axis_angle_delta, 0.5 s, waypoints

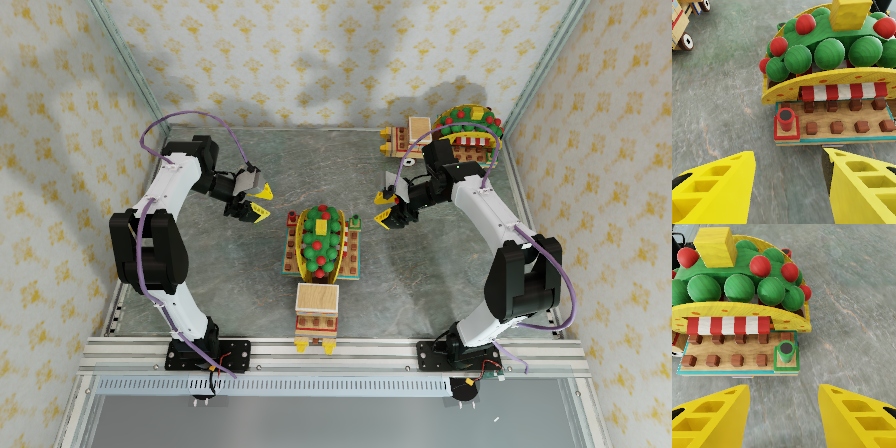R 304 -109 195, 4 80 -60, 100 -5 -1, 46. L 319 166 193, -5 -83 -56, -100 6 0, 45. Camera -165 3 954, 49 -1 -87, 0 -100 1

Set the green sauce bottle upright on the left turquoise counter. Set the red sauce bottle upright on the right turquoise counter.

done
